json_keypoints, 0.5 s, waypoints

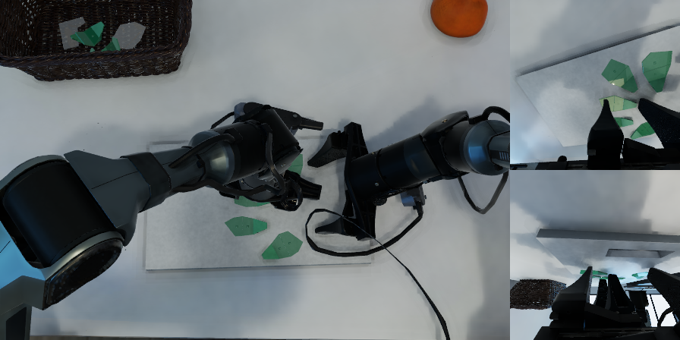R 251 -66 26, -6 65 -75, -100 -9 0, 95. L 249 25 24, 2 7 -100, -19 -98 -7, 53. Camera 4 -4 851, 32 4 -95, 3 -100 -3
{"right": {"points": [257.6, -144.4, 116.3, 307.9, -60.9, 25.7, 193.3, -71.1, 25.7]}, "left": {"points": [247.3, 17.4, 143.8, 242.4, -10.7, 21.5, 256.4, 61.2, 26.6]}}

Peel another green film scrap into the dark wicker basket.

{"right": {"points": [251.5, -152.0, 97.8, 300.0, -77.5, -1.1, 185.7, -85.0, 3.6]}, "left": {"points": [248.3, 19.2, 152.4, 245.6, 8.2, 31.3, 253.3, 47.2, 34.1]}}
